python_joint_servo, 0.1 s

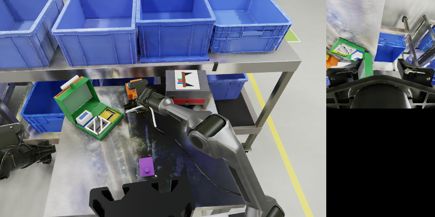R joints 35 135 -112 -26 38 41, 522 -6 38, 61 11 -78, -18 98 0, 56. L joints 9 56 -38 -4 36 4, 266 332 160, 64 8 -77, -12 99 0, 73. Camera -116 -6 739, 65 -9 -76, -14 -99 0
right.servo_j([0.617, 2.358, -1.948, -0.457, 0.662, 0.708])
right.gripper.move(0.056)
left.servo_j([0.150, 0.982, -0.656, -0.067, 0.623, 0.068])
left.gripper.move(0.073)

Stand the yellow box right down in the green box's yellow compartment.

right.servo_j([0.620, 2.353, -1.935, -0.465, 0.659, 0.719])
right.gripper.move(0.015)
left.gripper.move(0.074)
